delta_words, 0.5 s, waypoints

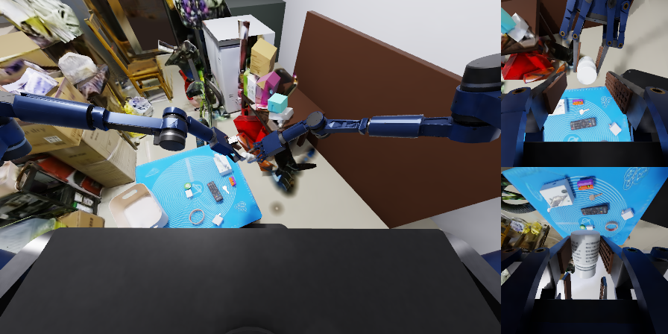R -1 620 455, -74 68 -2, 20 18 -96, 35. L -41 571 441, 52 82 24, 32 7 -94, 54. Base. Camera 947, 1 84 54, 100 -1 0

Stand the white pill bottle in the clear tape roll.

R right 0 tipaway 0 close 6 L right 12 down 21 away 5 tipaway 0 close 40 B500500500
